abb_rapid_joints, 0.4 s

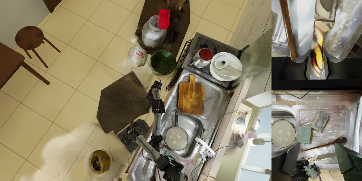R joints -16 98 99 -51 -11 -12, 420 -330 277, 66 0 -75, 0 -100 0, 86. L joints -63 138 108 -36 4 8, 233 -241 26, 13 -39 -91, -95 -32 0, 27. Camera 111 -330 1638, -16 28 -95, 87 49 0
T_ROB_R: MoveAbsJ [-16.4,98.1,98.6,-50.5,-10.5,-12.4], vmax, fine, tool0;
T_ROB_R: g_MoveTo 86.2;
T_ROB_L: MoveAbsJ [-63.0,138.4,108.0,-35.6,3.7,7.6], vmax, fine, tool0;
T_ROB_L: g_MoveTo 27.0;

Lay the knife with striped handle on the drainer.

T_ROB_R: g_MoveTo 86.9;
T_ROB_L: MoveAbsJ [-63.5,139.7,109.1,-32.6,4.6,7.3], vmax, fine, tool0;
T_ROB_L: g_MoveTo 0.0;
